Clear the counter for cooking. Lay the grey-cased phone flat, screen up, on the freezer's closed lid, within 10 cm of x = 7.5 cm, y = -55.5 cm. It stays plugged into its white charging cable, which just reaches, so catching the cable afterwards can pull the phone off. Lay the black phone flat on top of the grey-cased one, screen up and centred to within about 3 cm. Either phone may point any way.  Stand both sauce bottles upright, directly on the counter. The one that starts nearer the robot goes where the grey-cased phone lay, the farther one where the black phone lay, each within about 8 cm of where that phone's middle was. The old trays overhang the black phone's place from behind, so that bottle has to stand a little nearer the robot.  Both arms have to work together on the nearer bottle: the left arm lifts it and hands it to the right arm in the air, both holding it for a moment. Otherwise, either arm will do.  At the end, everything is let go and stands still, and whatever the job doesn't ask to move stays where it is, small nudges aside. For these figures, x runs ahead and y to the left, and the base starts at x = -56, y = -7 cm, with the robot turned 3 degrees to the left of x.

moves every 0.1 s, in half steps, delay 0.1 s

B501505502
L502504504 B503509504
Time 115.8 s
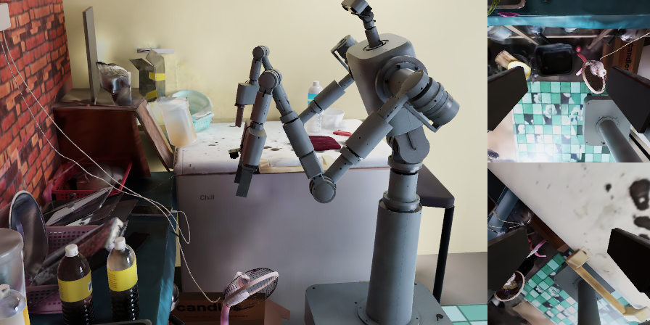C521 R499664802482598499565513575088e552663798 L495651593476597498492500600088e554651593 E500549

L502504506 B504514506
L500504504 B506517506
B507519507
B507519508
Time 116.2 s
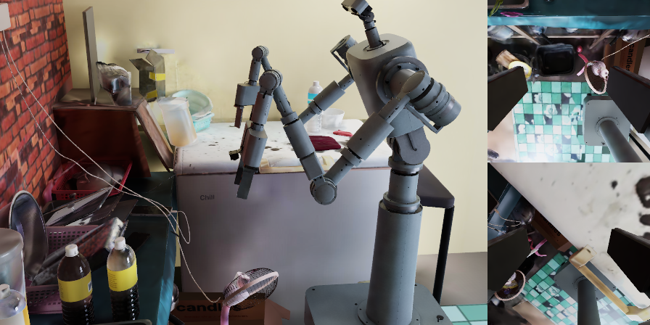C521 R498664798482598499565513575088e551663795 L495651589476597498491500600088e555651590 E500549

B507519508
B507519508
B507519508
B507519508
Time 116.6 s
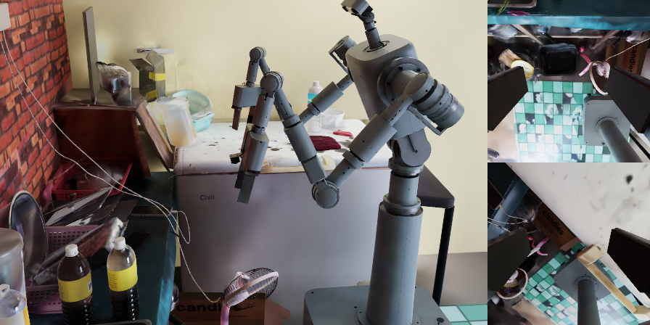C521 R495664791482598498563513576088e548663789 L496651582476597498490500599088e555651583 E500549

B507518508
B507518508
B507518509
B507519508
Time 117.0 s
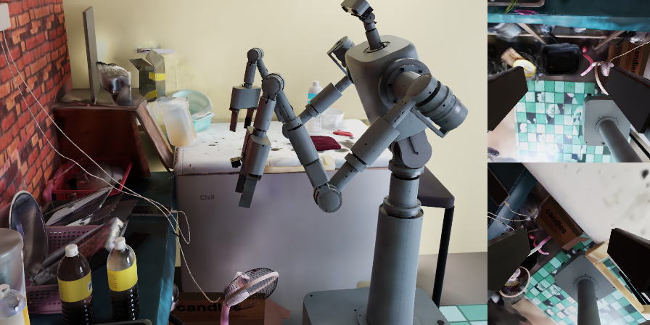C521 R493664784482598498562513577088e546663782 L497651575476597497488500599088e556651577 E500549

B507519508
B507519509
B507519508
B507519508
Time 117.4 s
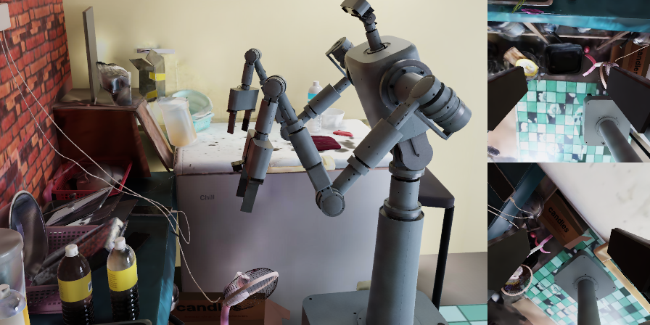C521 R491664776482598498561513578088e544663776 L498651568476597497487500599088e557651571 E500549

B507519508
B507518508
B507518509
B506518509
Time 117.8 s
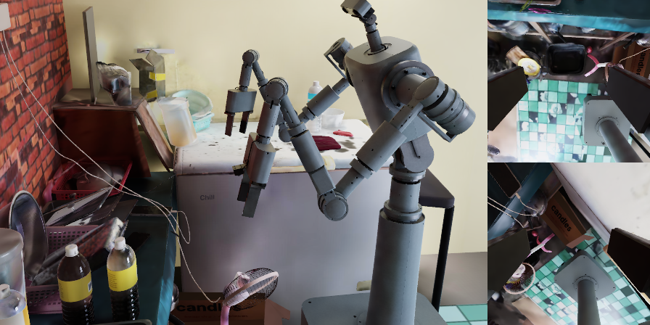C521 R488664769482598498560513579088e541663770 L499651560476597496485500599088e558651565 E500549

B506519508
B507519508
B507519508
B507519508
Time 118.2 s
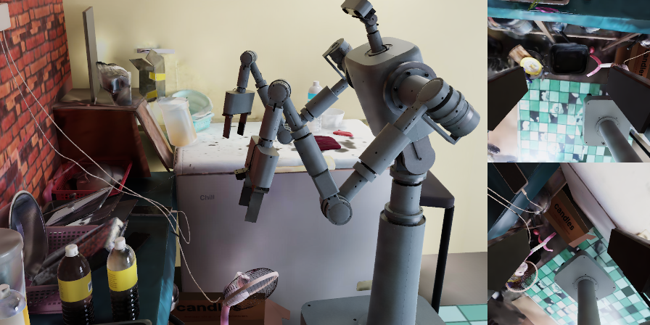C521 R487664762482598497559513580088e539663763 L500651553477597496484500599088e559651559 E500549

B507519508
B507518508
B507518508
B507518508
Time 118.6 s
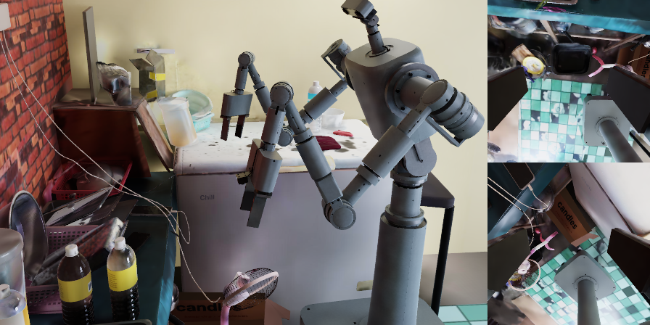C521 R485664755482598497557513581088e537663757 L501651546477597496482500598088e560651552 E500549

B507518508
B507519508
B507519508
B507519509
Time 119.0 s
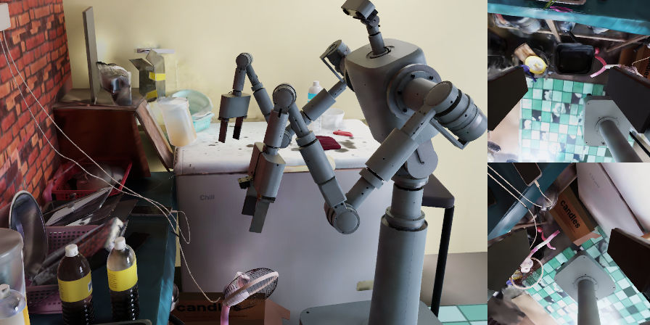C521 R483664747482598497556513582088e535663750 L502651539477597495481500598088e561651546 E500549

B507519509
B507519509
B507518508
B507518508
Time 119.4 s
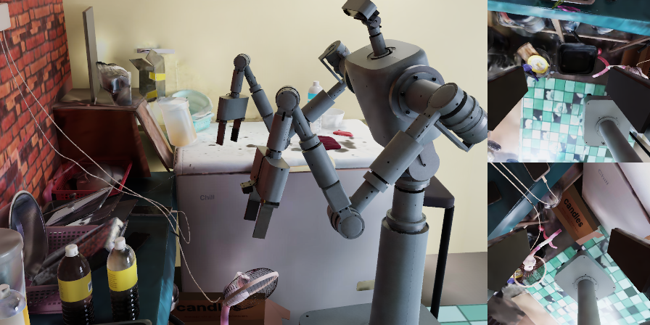C521 R481664740482598496555513583088e534663743 L504651532477597495479500598088e563651540 E500549

B507518508
B507518508
B507519508
B507519508
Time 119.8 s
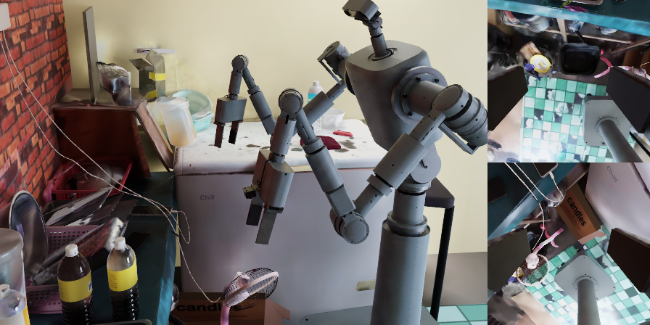C521 R479664733482598496553513584088e532663737 L506651525477597495478500597088e564651534 E500549

B507519508
B511514508
B514509507
B517505506
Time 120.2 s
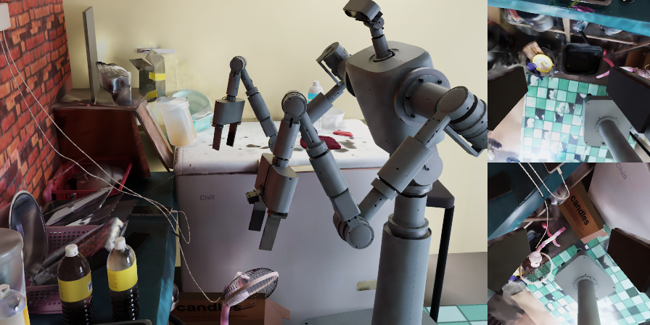C521 R477664725482598496552513584088e530663731 L507651518477597494476500597088e565651529 E500549

B519502506
B520502506
B520502506
B520502506
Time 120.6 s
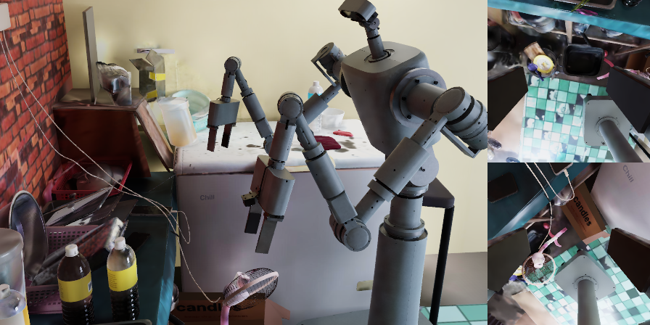C521 R472664722482598496551513585088e525663728 L504651515477597494475500597088e563651526 E500549

B519501505
B519501505
B519501505
B519502506
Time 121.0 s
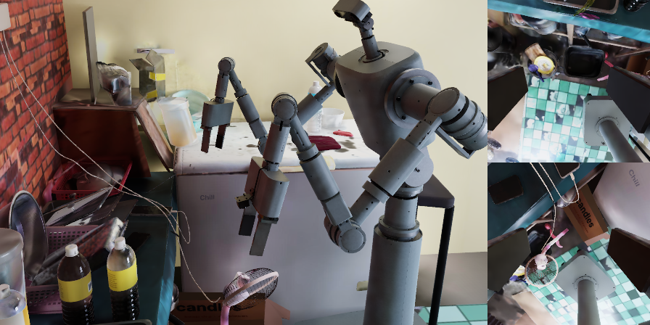C521 R467664719482598495550513585088e519663725 L501651513477597494474500597088e559651524 E500549

B520502506
B520502506
B520502506
B520501505
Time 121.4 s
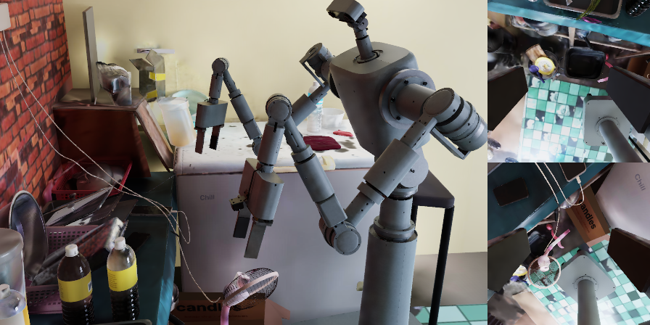C521 R462664716482598495549513586088e514663723 L498651510477597494473500596088e556651522 E500549

B519501505
B519501506
B519502506
B519502506
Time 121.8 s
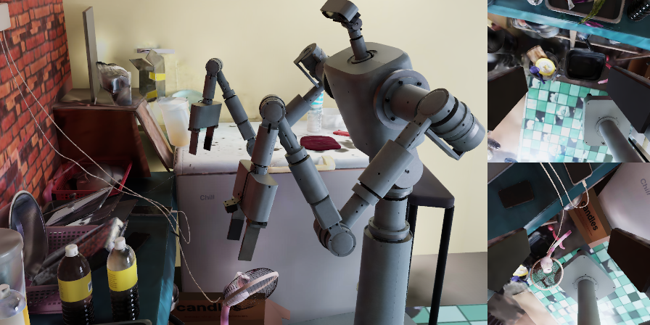C521 R456664713483598495549513586088e509663720 L495651507477597493472500596088e553651520 E500549

B520502506
B520501505
B520501505
B519501505
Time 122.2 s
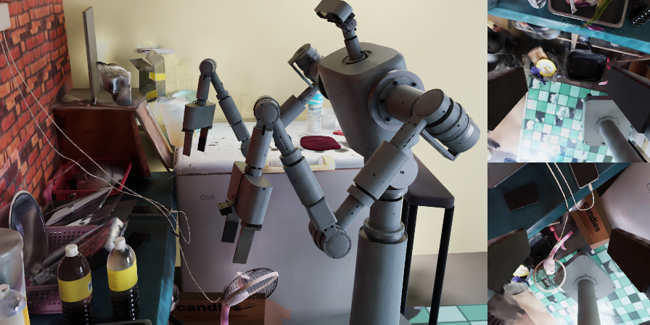C521 R451664709483598495548513587088e503663718 L492651504477597493471500596088e550651517 E500549

B514501504
B509501503
B505501502
hold
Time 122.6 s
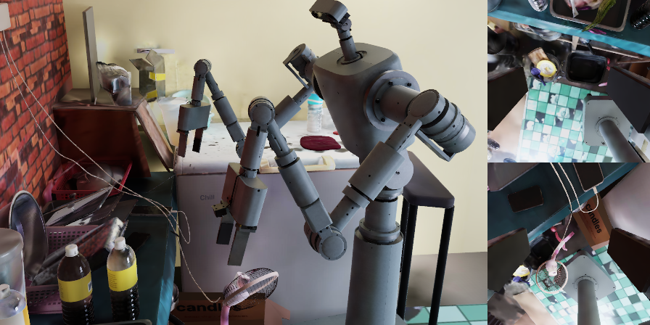C521 R447664707483598495547513587088e499663716 L489651502477597493470500595088e547651516 E500549

hold
hold
hold
E355499
E355499
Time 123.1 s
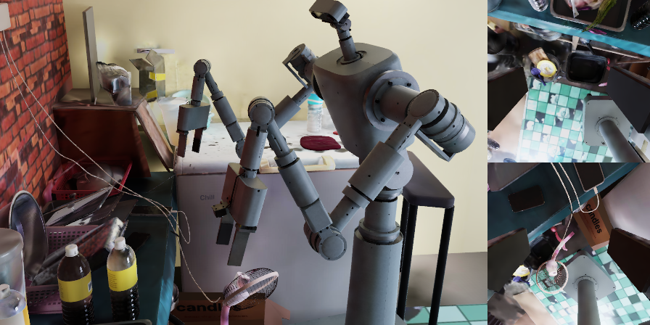C521 R447664707483598495547513587088e499663715 L489651502477597493470500595088e547651516 E496549

E400499
E471499
hold
hold
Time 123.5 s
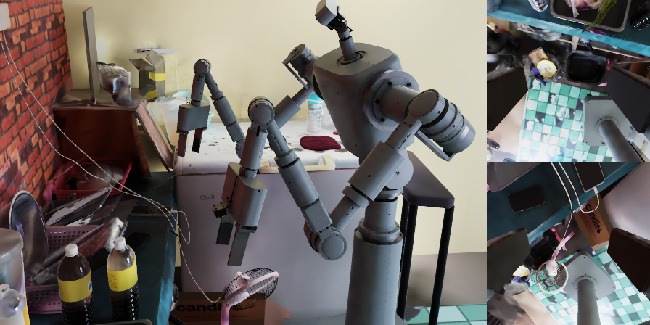C521 R447664707483598495547513587088e499663715 L489651502477597493470500595088e547651516 E471549

hold
R493504505e500500500
R470512513e500498498
R444526526500496500500e498498498
R424544540500492500500e499498496
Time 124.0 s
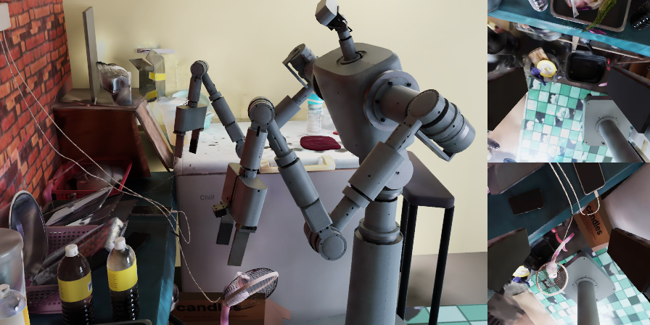C521 R442666709482598494546513588088e499663715 L489651502477597493470500595088e547651516 E471549

R412562554502490502500e499496496
R409582563504488499500e499496496
R413600570506486497500e497494494
R423618568508482497500e497494494
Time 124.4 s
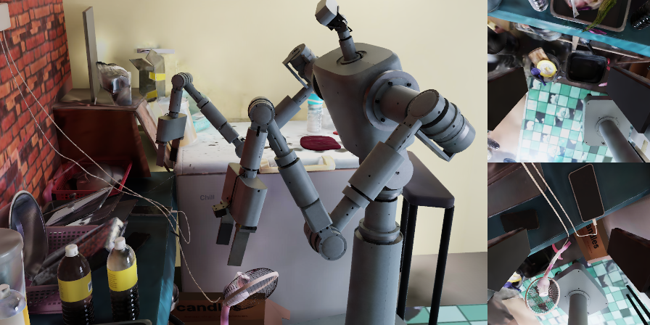C521 R422681722482598496537511592088e498662714 L489651502477597493470500595088e547651516 E471549

R438628562507478495500e497496496
R455632555507476495500e497496496
R467628542507474495500e497496496
R478616526507474495500e496496499
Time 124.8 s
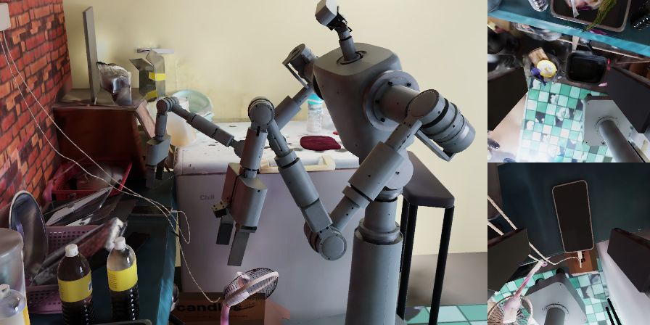C521 R408708735484599499521504598088e497661713 L489651502477597493470500595088e547651516 E471549

R485596517506478497500e498496498
R491572508504482497500e498496498
R498542502502490498500e498498500
R500514500e498498500
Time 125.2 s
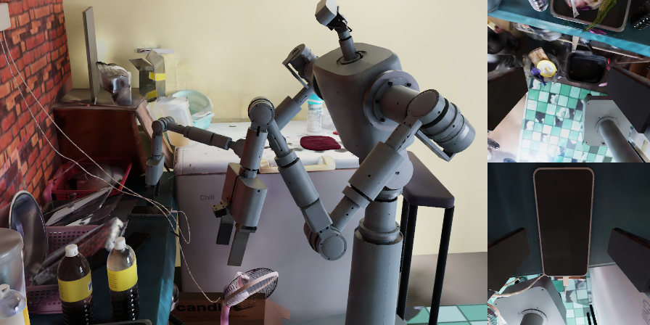C521 R405726739487599501505500600088e497661713 L489651502477597493470500595088e547651516 E471549

hold
hold
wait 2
R500506498
R498510498
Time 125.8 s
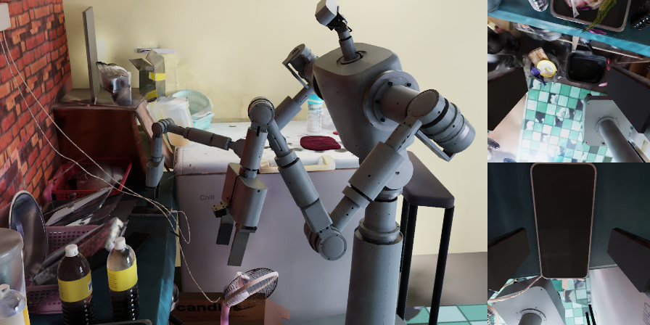C521 R405728739487599501505500600088e497661713 L489651502477597493470500595088e547651516 E471549

R498510498
R500508500
R500508500e504508522
R498506500e504510526
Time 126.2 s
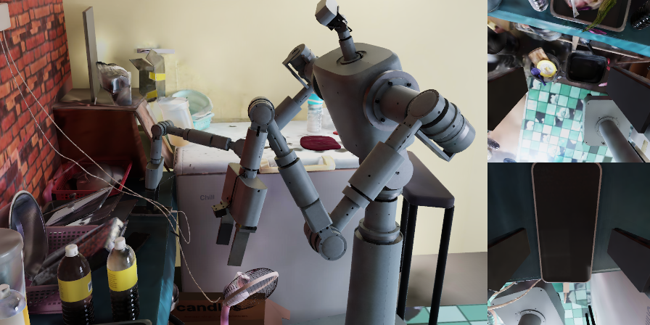C521 R404729738487599501504500600088e497661713 L489651502477597493470500595088e547651516 E471549

R498506502
R498506500
R500506500
R500504500
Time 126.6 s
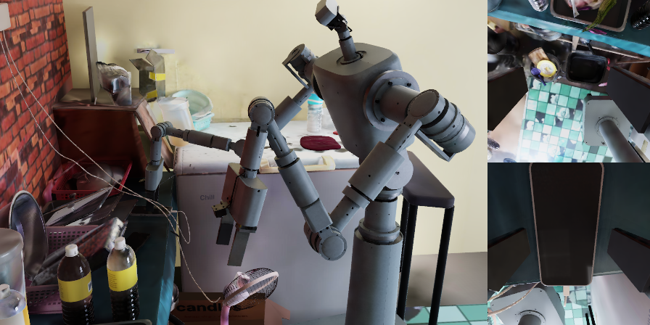C521 R404731738487599501504499600088e498662716 L489651502477597493470500595088e547651516 E471549

R500504500
R498504500e501506520
R498504500e502506522
R501506504
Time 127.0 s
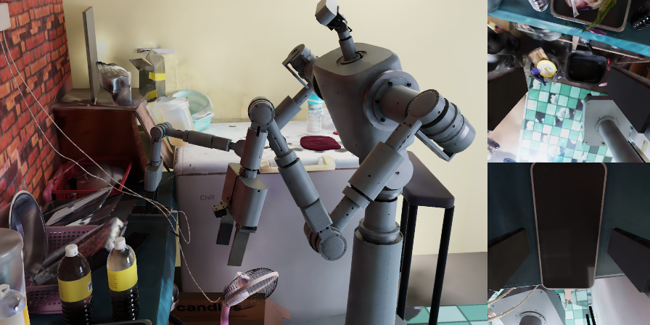C521 R404732738487599501504500600088e498662718 L489651502477597493470500595088e547651516 E471549

R500506500
R500504500
R498504500
R498504500
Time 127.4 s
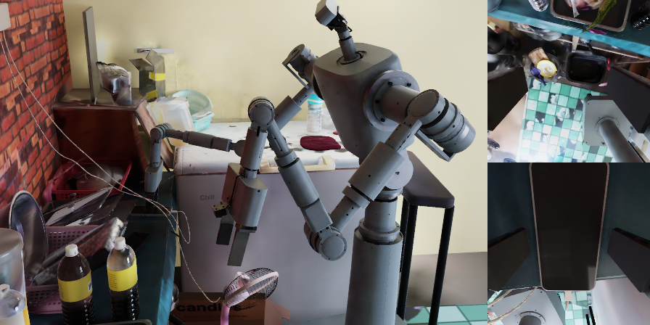C521 R404733737487599501504500600088e498663719 L489651502477597493470500595088e547651516 E471549

R500504500e501504516
Re503504516
hold
hold
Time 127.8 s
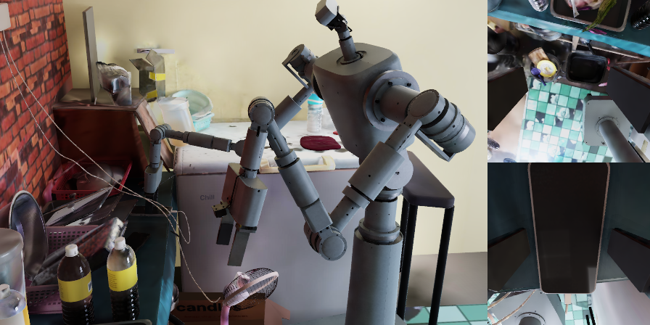C521 R403733738487599501504500600088e498663720 L489651502477597493470500595088e547651516 E471549

hold
R502504500
R504508501
R502510502
R500510500
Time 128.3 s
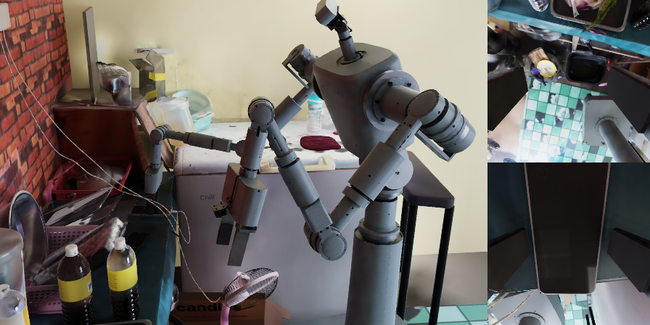C521 R404734738487599501504499600088e498663721 L489651502477597493470500595088e547651516 E471549

R500510500
R502510502
R502506500500502500492e502504514
R500500500500502500492e500502512
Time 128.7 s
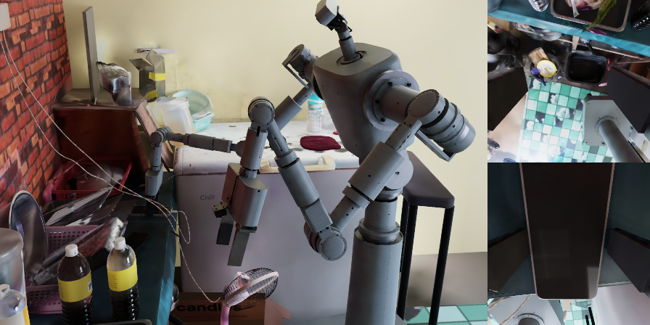C521 R404736738487599501505499600085e499664721 L489651502477597493470500595088e547651516 E471549

R498500502500500500485
R500500500500500500487
R500500500500500500488
R500500500500500500492
